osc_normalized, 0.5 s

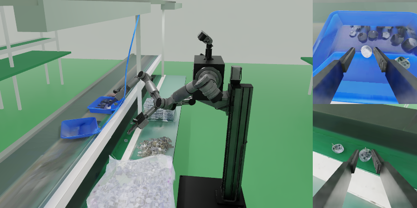R 560 -111 40, 71 26 -66, 35 -94 0, 25. L 646 46 322, 72 1 -70, 1 -100 0, 38. Camera 84 1767 973, 13 -93 -34, -99 -14 0

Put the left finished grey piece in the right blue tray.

[-0.465, -0.036, 0.574, -0.002, 0.003, 0.000, 0.69, -0.734, 0.028, 0.186, 0.008, 0.038, -0.081, -0.31]
